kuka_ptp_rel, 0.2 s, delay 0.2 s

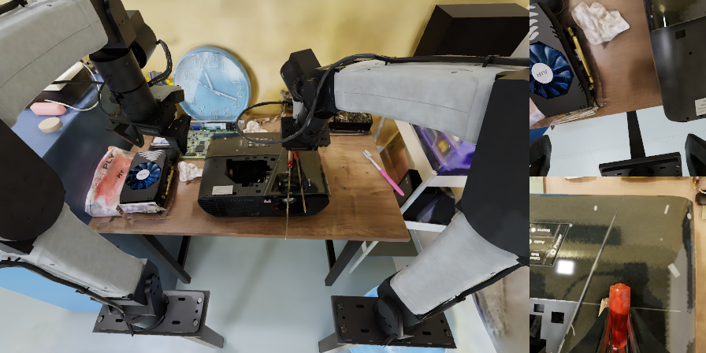R joints 28 93 71 -43 4 21, 347 -58 138, 41 13 -90, 13 -99 -8, 14. L joints 0 89 88 -86 0 12, 274 232 209, 5 0 -100, -20 -98 -1, 98. Camera -80 -6 548, 63 4 -78, 4 -100 -2

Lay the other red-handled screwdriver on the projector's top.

R: PTP_REL {A1 -0.06, A2 0.04, A3 0.22, A4 -0.14, A5 -0.05, A6 -0.12}
R: GRIP(0.0)
L: GRIP(98.2)
